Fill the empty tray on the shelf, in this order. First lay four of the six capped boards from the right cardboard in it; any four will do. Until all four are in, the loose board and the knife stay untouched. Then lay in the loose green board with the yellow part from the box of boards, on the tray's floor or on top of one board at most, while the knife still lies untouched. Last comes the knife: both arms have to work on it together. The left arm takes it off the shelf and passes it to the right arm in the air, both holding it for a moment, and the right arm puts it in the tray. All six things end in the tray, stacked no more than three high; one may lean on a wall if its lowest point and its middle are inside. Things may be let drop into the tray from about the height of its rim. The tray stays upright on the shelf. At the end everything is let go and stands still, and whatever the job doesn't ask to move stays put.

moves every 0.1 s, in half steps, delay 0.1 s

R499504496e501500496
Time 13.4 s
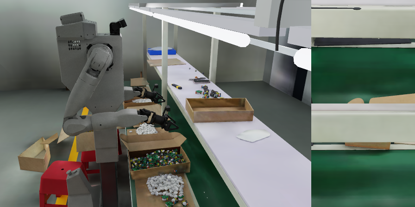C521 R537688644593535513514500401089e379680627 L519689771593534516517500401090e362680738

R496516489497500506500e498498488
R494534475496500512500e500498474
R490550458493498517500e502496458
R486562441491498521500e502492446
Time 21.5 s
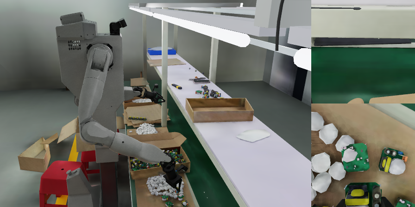C521 R535758582535593509554488416029e415668574 L519689771593534516517500401090e362680738

R493402562515500482500
R497400560513500482500
R495404564515500482500
R494402566515500482500
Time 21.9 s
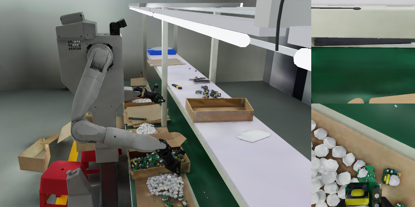C521 R536734595549585518552488416029e404667574 L519689771593534516517500401090e362680738

R495402562515500480500
R497402562515500480500
R499402563515500480500
R501398565515500480500
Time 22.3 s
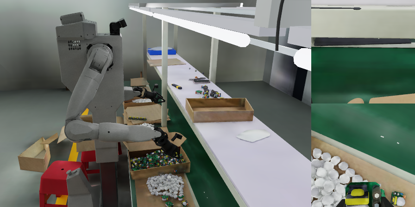C521 R536717606559577525551489415029e397667577 L519689771593534516517500401090e362680738

R501396563515500480500e475504519
R501396561515500480500e479506519
R500398559515500482500
R502396557515500480500
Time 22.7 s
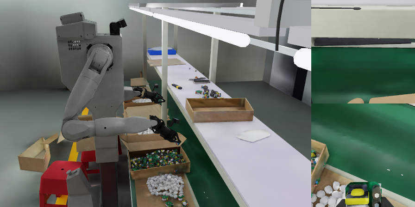C521 R537694619570563533550490414029e392669582 L519689771593534516517500401090e362680738

R501396561515500480500
R503396559515502480500
R503394559515500480500
R505390559515500478500e510518528
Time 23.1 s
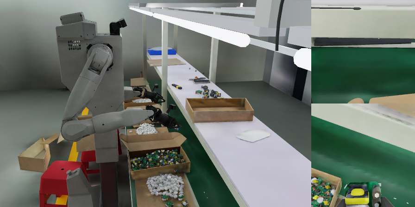C521 R537674631577550539549492413029e392673588 L519689771593534516517500401090e362680738

R511392560515500480500e523520526
R513396563515500482500
R526402571514500484500
R538406574512502486500
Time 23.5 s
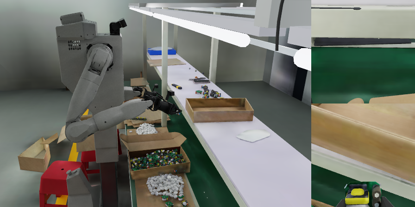C521 R540655643583537542547494412029e400678595 L519689771593534516517500401090e362680738

R547430567509500491500
R550448556507502497500e592522522
R551462550e591516513
R534478533
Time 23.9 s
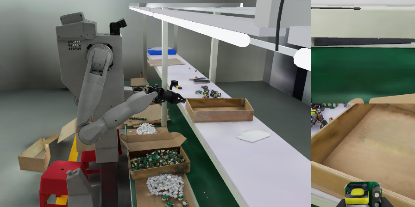C521 R549646655584534543547497412029e414683602 L519689771593534516517500401090e362680738

R540484530500500502500
R550498534499502506500
R560500549501500508500e591502513
R544486529e567496496
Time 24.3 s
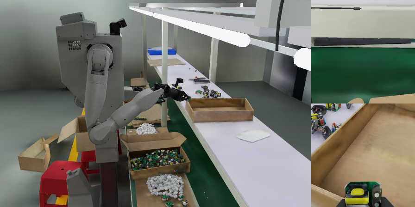C521 R557647661583537542545499411029e426683602 L519689771593534516517500401090e362680738

R542498528497498506500
R551510528495500509500
R561520541494498513500e609452429
R548496517495502505500e582460447
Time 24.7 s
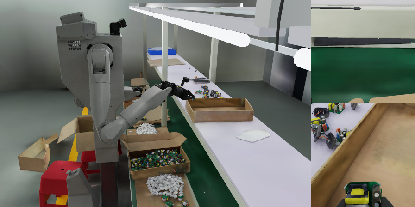C521 R565650670579544542546502411029e440680598 L519689771593534516517500401090e362680738

R547502513493502507500
R551518524492500511500
R554540542491498519500e592456477
R542514520495500509500e571456470
